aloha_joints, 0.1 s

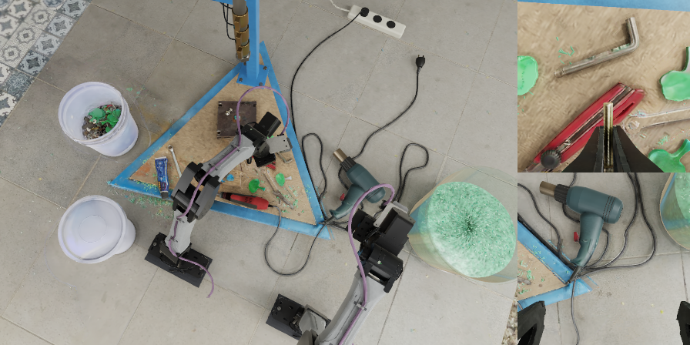R joints -6 80 91 -72 0 0, 318 -261 305, 48 -4 -88, -9 -100 0, 89. L joints -12 122 93 -49 9 32, 438 113 69, 16 -19 -97, -71 -71 2, 6. Camera 77 -31 1291, 23 11 -97, 44 -90 0
[-0.203, 2.136, 1.617, -0.849, 0.157, 0.565, 0.06, -0.106, 1.397, 1.591, -1.265, -0.004, -0.006, 1.00]

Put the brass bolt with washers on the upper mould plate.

[-0.124, 2.186, 1.719, -0.886, 0.135, 0.512, 0.00, -0.106, 1.397, 1.591, -1.265, -0.004, -0.006, 1.00]
